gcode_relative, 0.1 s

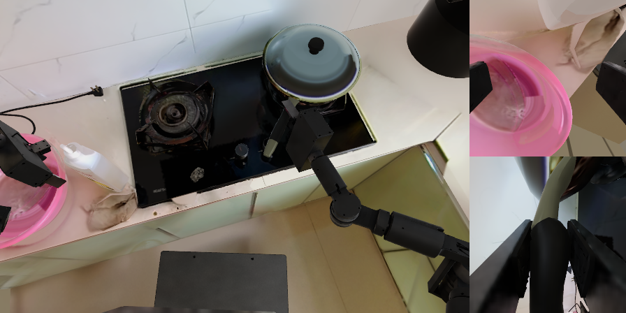R 565 -192 180, 91 38 -15, -19 7 -98, 24. L 370 413 185, -2 -1 -100, -67 -74 3, 86. Camera 159 -76 832, 37 3 -93, 3 -100 -2

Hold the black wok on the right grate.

T1 G91 G1 X0.5 Y1.0 Z0.1 A0.0 B0.0 C-0.2 S0.0
